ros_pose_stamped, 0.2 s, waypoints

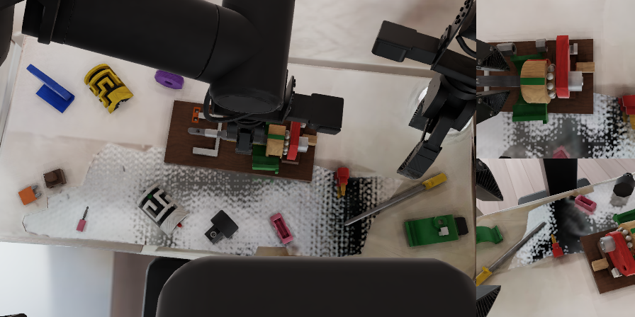R 322 -212 130, -42 13 -90, 84 -31 -44, 101. L 341 42 71, 1 1 -100, -100 4 -1, 27. Camera 135 36 855, 21 2 -98, 9 -100 0
right_pose: {position: {x: 0.3215, y: -0.2120, z: 0.1299}, orientation: {x: -0.796, y: -0.561, z: 0.141, w: 0.178}}
right_gripper: {position: 0.1009}
left_pose: {position: {x: 0.3408, y: 0.0418, z: 0.0711}, orientation: {x: -0.693, y: 0.721, z: 0.002, w: 0.006}}
left_gripper: {position: 0.0270}

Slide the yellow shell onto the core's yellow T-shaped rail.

right_pose: {position: {x: 0.3221, y: -0.2120, z: 0.1307}, orientation: {x: -0.794, y: -0.564, z: 0.137, w: 0.179}}
right_gripper: {position: 0.0999}
left_pose: {position: {x: 0.3405, y: 0.0431, z: 0.0709}, orientation: {x: -0.691, y: 0.723, z: 0.000, w: 0.001}}
left_gripper: {position: 0.0290}
